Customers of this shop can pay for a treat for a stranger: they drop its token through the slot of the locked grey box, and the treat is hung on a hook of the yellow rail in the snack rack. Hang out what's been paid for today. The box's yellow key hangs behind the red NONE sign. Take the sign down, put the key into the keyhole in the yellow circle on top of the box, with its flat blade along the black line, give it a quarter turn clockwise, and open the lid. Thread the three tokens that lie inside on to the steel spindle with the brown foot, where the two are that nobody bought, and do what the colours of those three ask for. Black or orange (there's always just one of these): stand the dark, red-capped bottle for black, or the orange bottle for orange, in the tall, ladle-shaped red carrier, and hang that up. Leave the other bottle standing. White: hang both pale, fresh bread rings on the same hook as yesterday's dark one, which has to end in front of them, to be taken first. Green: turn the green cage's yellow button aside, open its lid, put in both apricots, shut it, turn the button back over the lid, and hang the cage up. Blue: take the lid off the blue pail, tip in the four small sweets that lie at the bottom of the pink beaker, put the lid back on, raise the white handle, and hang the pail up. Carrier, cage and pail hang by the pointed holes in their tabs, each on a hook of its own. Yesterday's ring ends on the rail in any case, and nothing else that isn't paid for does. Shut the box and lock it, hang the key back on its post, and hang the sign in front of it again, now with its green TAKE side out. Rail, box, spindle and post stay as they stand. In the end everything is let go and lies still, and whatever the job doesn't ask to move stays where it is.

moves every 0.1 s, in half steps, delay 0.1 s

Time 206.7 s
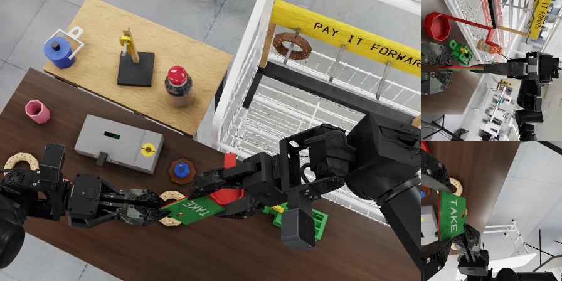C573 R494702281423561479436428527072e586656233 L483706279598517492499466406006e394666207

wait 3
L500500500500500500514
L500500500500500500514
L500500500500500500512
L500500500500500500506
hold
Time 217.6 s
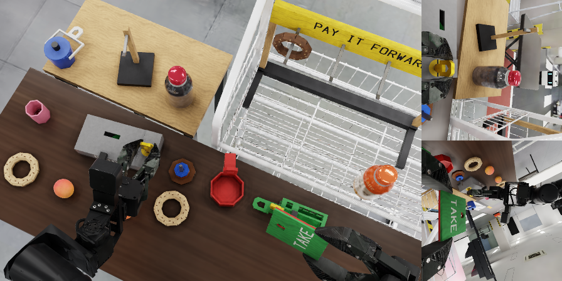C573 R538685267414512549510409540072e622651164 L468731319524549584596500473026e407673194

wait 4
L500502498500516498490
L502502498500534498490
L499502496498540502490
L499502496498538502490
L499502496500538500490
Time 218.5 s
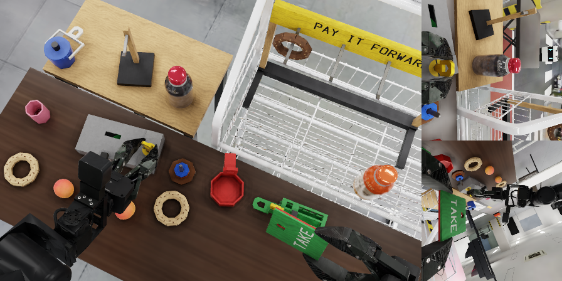C573 R538685267414512549510409540072e622651164 L469731319545549574586499449026e399668200

L499502496500540500490
L499504496500540502490
L499504496500538502490
L499502496500538500490
L499502496500540500490
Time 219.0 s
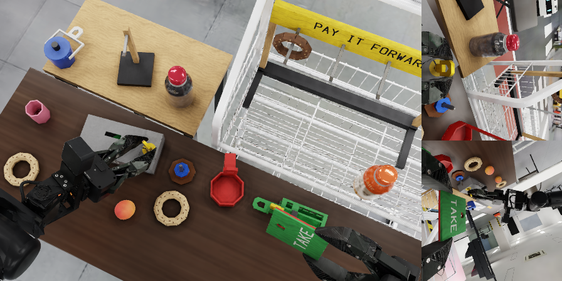C573 R538685267414512549510409540072e622651164 L470731318569548554562498422026e391663212

L500504498500540502490
L500504500500540502490
L498502500500538502490e504504556
L498502498500538502490e510508557
L500502500500538500490
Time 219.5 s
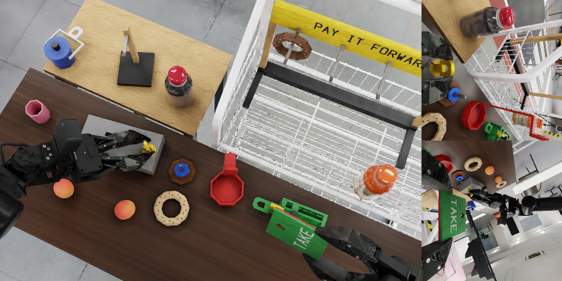C573 R538685267414512549510409540072e622651164 L470731317583548529533499406026e390661225

L500504500500540502490
L498504500500540502490
L498502500500538502490
L500502502500538500490
L500502502502538500490
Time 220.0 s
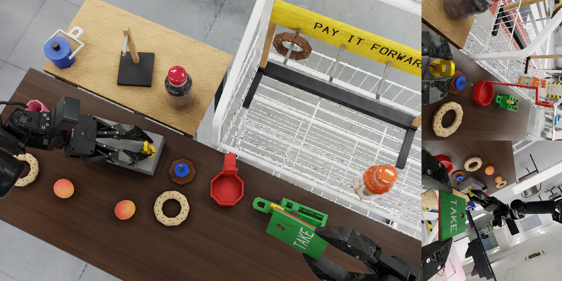C573 R538685267414512549510409540072e622651164 L470731315587548494493499400026e397665243

L501502504502538500490
L501502504500538502490
L501502506500522502490
L501502508
hold
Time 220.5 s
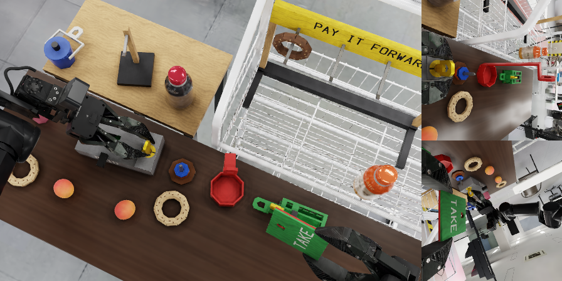C573 R538685267414512549510409540072e622651164 L470731315583548473469499405026e408668256

hold
hold
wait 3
L498502500500498500514
L498502500500498500513
L498502500500500500511
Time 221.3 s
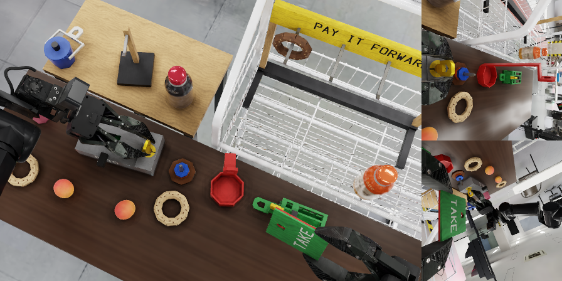C573 R538685267414512549510409540072e622651164 L470731315583548473470499405033e408668256

L500500500500500500505
hold
hold
hold
hold
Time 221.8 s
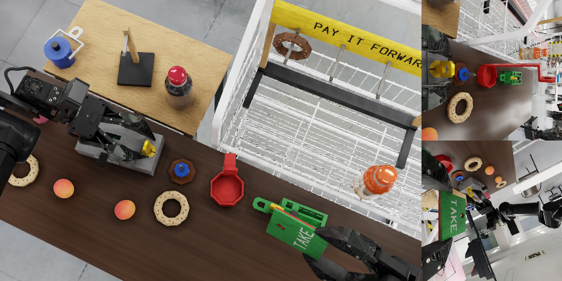C573 R538685267414512549510409540072e622651164 L470731315583548473470499405037e406667254

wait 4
L481480505
L462458513
L456452514502472500500
L461460507504444499500
L452484470500438500493
L453492451500440498494
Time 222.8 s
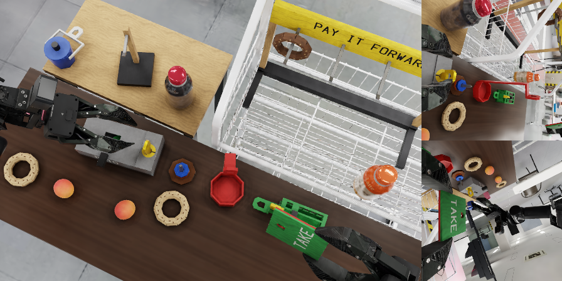C573 R538685267414512549510409540072e622651164 L461721319588547504503503400036e393658238

L449506442500438498485
L447512440499434496488
L448526438499432494481
L454530445501432496486
L458542446499432494485
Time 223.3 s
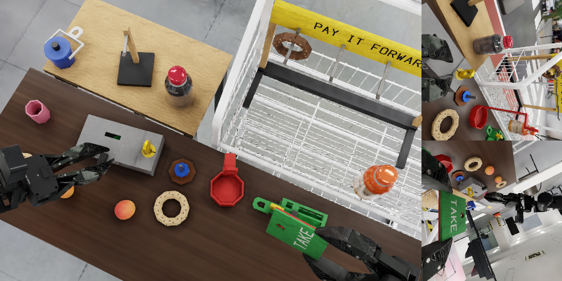C573 R538685267414512549510409540072e622651164 L448725307571543555560504420015e387651202

L463548450499434494490
L473554462497438494490
L481554475497442494495
L496546501499452496500
L507540519499458496500
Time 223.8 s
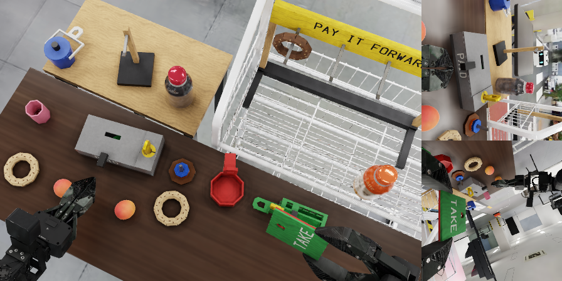C573 R538685267414512549510409540072e622651164 L440738300533543584593501463000e401657179

L510518521502476498500
L512504508500494498500e505510505
Le493498505
hold
hold
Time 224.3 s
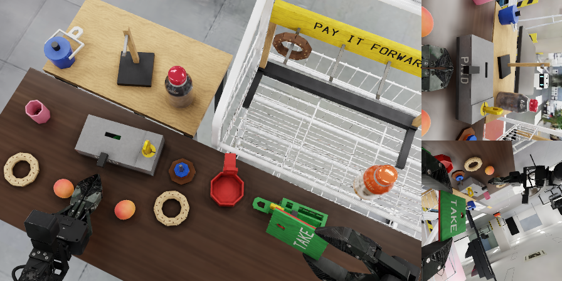C573 R538685267414512549510409540072e622651164 L441740303524543587596500473000e406662178

hold
L507504515
L513506530
L514492534
L511484527e478500524
L505470515498500500500e470484515
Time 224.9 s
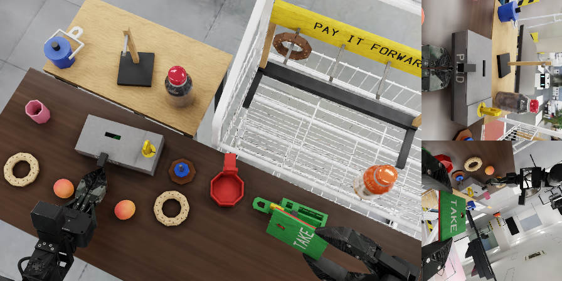C573 R538685267414512549510409540072e622651164 L443740308524543587597500474000e405663181

L505462507496502501500
L501448508494502501500
L500440512492500503500
L504434524492500503500
L507436529490500504500
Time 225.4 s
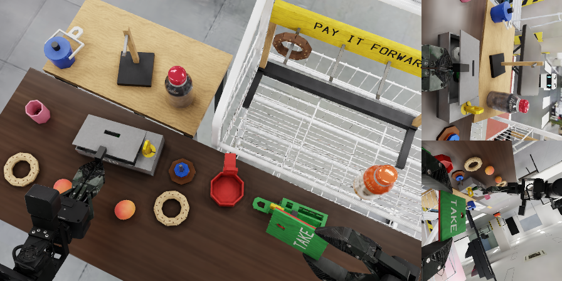C573 R538685267414512549510409540072e622651164 L444729310523551583596499474000e398658184

L509438537492502503500
L510442543492502503500
L511450551492500503500
L514450558494500503500e491530565
L517458562492502503500e497536576
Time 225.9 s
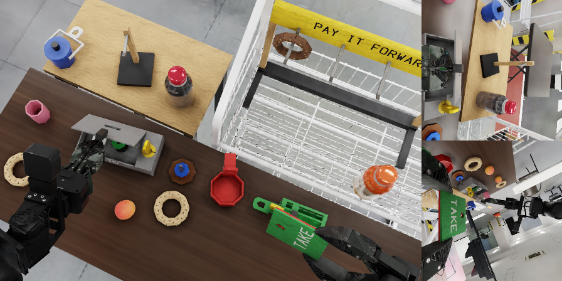C573 R538685267414512549510409540072e622651164 L446719319522560577596499473000e393659196

L518462568494502503500
L515470564496500503500
L512482555494500501500
L512490545494500501500
L510492543496500503500
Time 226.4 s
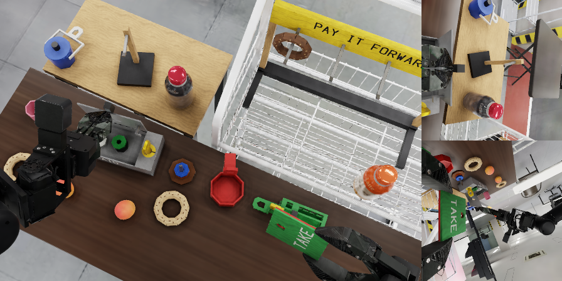C573 R538685267414512549510409540072e622651164 L449715330521566572596499473000e392665212

L508494525
L504494511
hold
hold
hold
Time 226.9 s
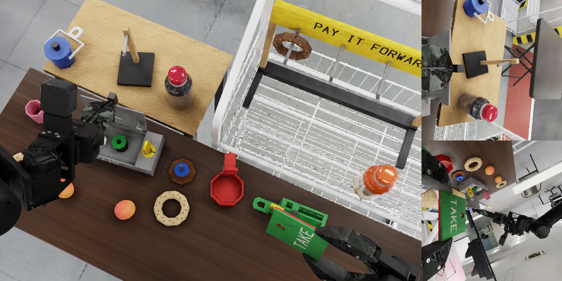C573 R538685267414512549510409540072e622651164 L450714334520567571596500473000e393666219

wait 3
L496498487
L492498475
L484508456488492500514
L480516445476484500508
L487526451476482500523
L491536461482482501518
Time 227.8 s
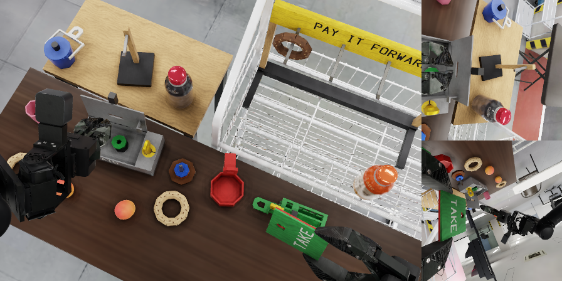C573 R538685267414512549510409540072e622651164 L446717324513576564598498482010e394667215

L497554462484482503531
L504560463486482502523
L509558470492482501516
L508556476496482501507e542536472
L507534484496490501500
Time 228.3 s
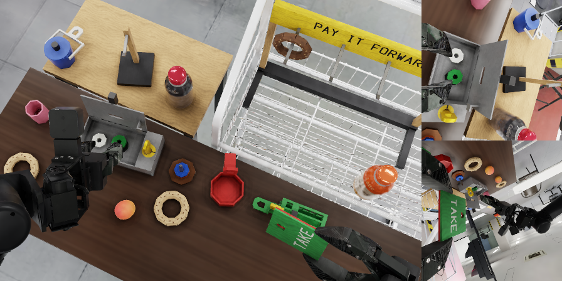C573 R538685267414512549510409540072e622651164 L446731316501582558600500499041e400672212

L505510495
L501496504
hold
hold
L508504513496516501500
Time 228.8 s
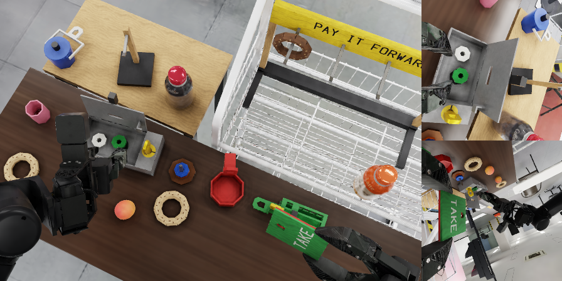C573 R538685267414512549510409540072e622651164 L447732315500582557600500500041e401674214

L517508526492532501500
L515504538490536502500
L516506536490536502500
L508520525494522501500
L502536510498506502500
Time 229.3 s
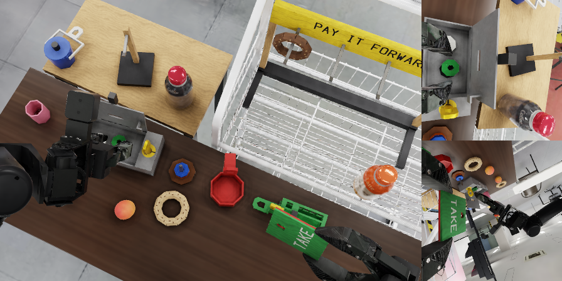C573 R538685267414512549510409540072e622651164 L450735323514586549596500473041e396669226

L501536496
L503522495
L502510498500500500476
L501506496500500500476
L502502498500500498481
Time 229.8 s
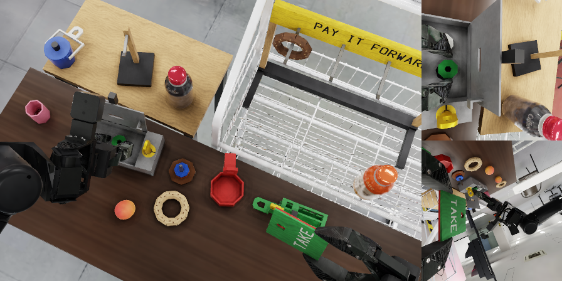C573 R538685267414512549510409540072e622651164 L450740323514586549596500473034e396669228

L501502496500500498488
L499502496500500500488
L499504496500500500488
hold
hold
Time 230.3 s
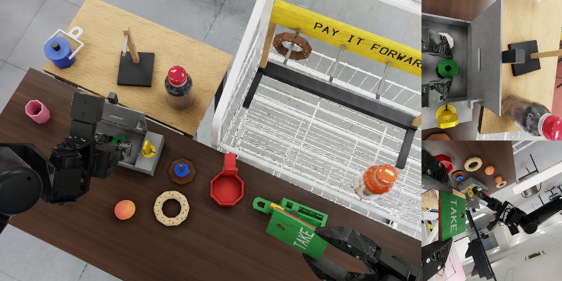C573 R538685267414512549510409540072e622651164 L451740322514586549596500472031e396669227

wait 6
L500488498
L500474498
L508440499502506500490
L515416495504510499490
L530416489504510499490
